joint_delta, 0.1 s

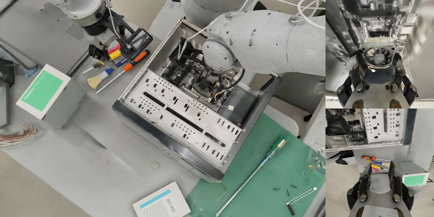R joints 19 -40 -17 -120 -2 -11 61, 339 -93 237, 6 34 -94, 99 -17 0, 50. L joints -27 -73 55 -126 9 8 -38, 223 131 96, 0 0 -100, -100 10 0, 77. Camera 539 153 862, -22 -13 -97, -50 86 0

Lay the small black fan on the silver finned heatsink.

R500500500500500500500501 L515492503512500506500460
